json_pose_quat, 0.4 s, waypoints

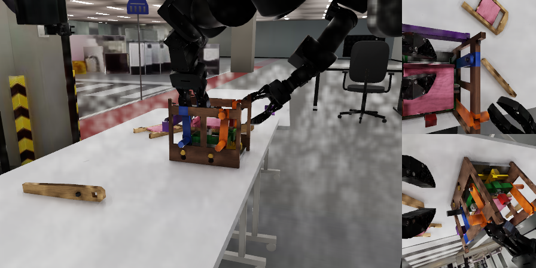R 335 -216 87, 71 50 -49, 62 -12 77, 37. L 445 -38 121, 0 -50 -87, -100 3 -2, 26. Camera 174 842 318, 27 -92 -27, -96 -28 0
{"right": {"position": [0.335, -0.216, 0.087], "rotation": [0.118, 0.567, 0.653, 0.489], "gripper": 0.037}, "left": {"position": [0.445, -0.038, 0.121], "rotation": [0.178, 0.670, -0.696, 0.186], "gripper": 0.026}}

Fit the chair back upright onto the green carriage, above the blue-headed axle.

{"right": {"position": [0.386, -0.233, 0.088], "rotation": [0.123, 0.700, 0.489, 0.506]}, "left": {"position": [0.445, -0.005, 0.180], "rotation": [0.178, 0.670, -0.696, 0.187]}}
